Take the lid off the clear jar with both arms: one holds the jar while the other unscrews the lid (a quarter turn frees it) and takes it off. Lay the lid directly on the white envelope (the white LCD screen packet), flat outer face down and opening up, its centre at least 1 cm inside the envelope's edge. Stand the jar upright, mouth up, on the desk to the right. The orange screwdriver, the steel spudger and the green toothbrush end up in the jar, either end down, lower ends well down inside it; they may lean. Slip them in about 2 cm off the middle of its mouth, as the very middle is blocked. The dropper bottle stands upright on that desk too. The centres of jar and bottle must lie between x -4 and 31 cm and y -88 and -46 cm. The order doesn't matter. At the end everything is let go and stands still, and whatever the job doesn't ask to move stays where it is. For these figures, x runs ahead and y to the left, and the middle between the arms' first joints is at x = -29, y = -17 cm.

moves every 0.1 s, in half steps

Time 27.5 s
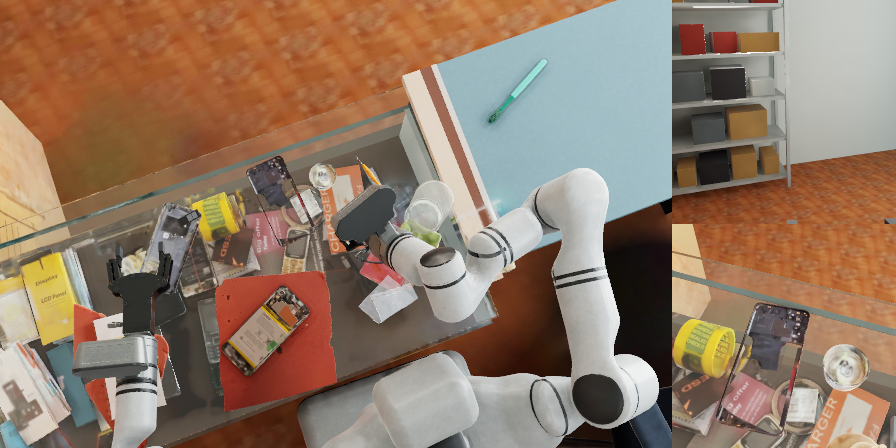C580 R511793306466585540576500565037e583735298 L428775291490526596600502510062e462793187

hold
hold
R511474531
R522446562502500501490
R532446574503504503490
R541464562
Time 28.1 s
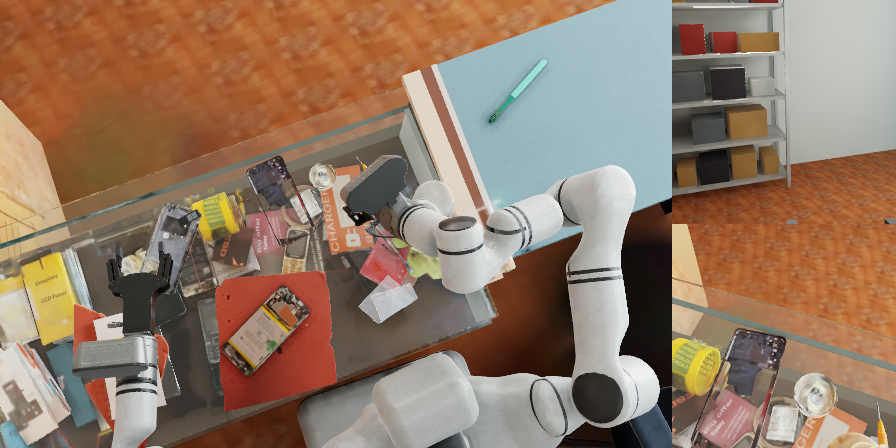C580 R516784316465584541575499566037e591732299 L428775291490526596600502510062e462793187

R539474553501504503490
R544478552
R551484550
R555486552499506502490
R558490547
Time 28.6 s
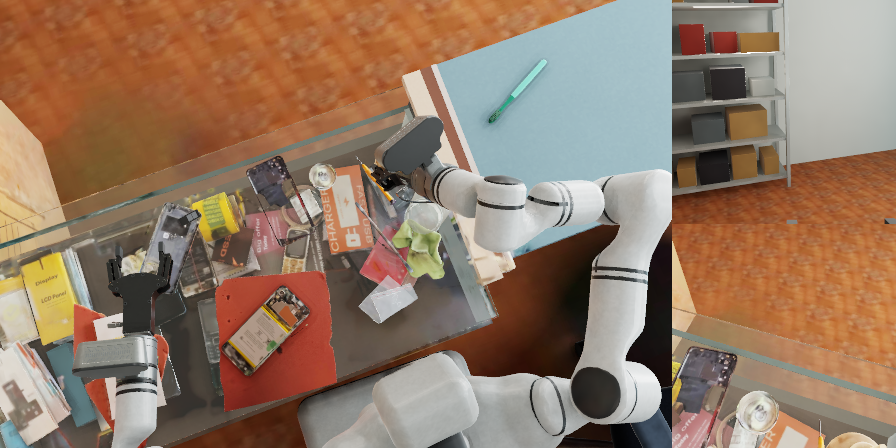C580 R527780329464584542576500565037e605731299 L428775291490526596600502510062e462793187

R561494544
R562496542
R565496540
R568498537e554516482
R567500533e551518481
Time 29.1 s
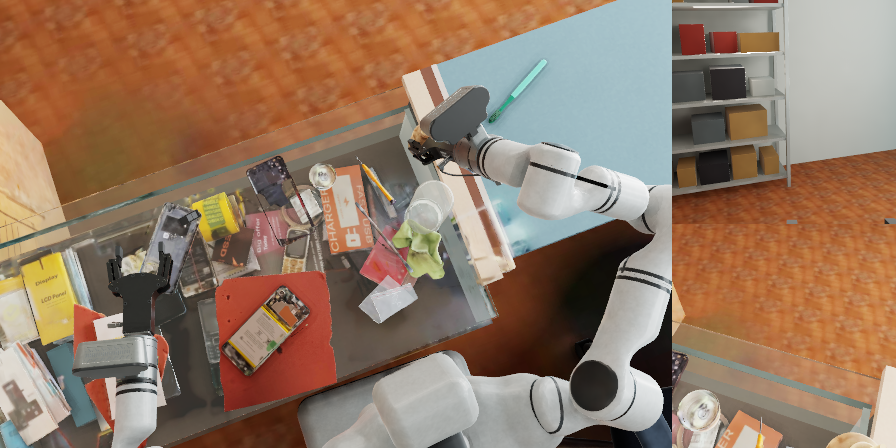C580 R543778338464583542576500565037e619733295 L428775291490526596600502510062e462793187

R569506527
R572506526
R572506526
R570508523
R571510521
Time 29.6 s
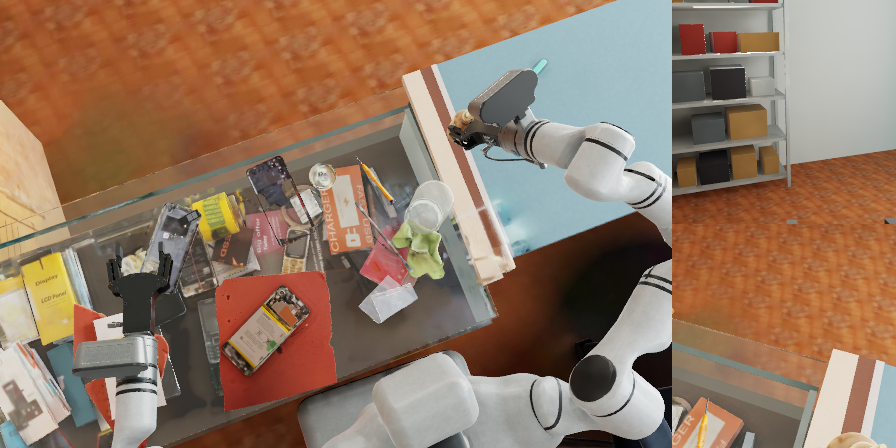C580 R558780344464583542576500565037e630736289 L428775291490526596600502510062e462793187

R572512519
R572514518
R572518518
R570518517
R568520516499502497490
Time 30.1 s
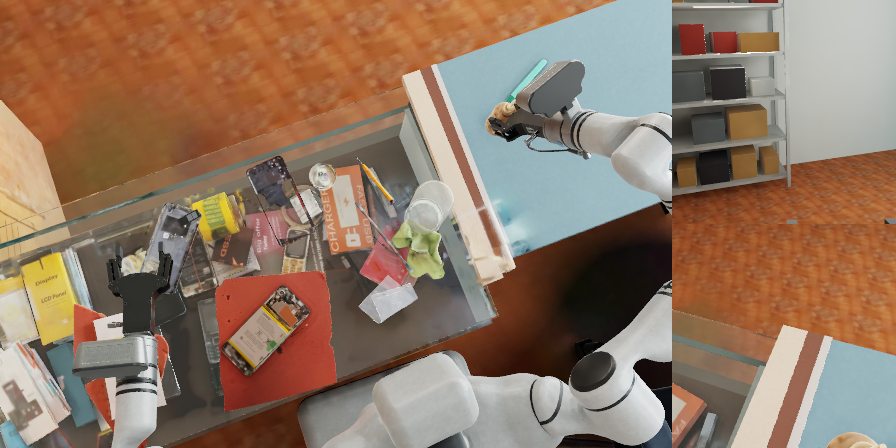C580 R578784349465584542576499565037e640739281 L428775291490526596600502510062e462793187

R568522516
R566522516
R566524516
R564528517
R560530516496502501490e506520489
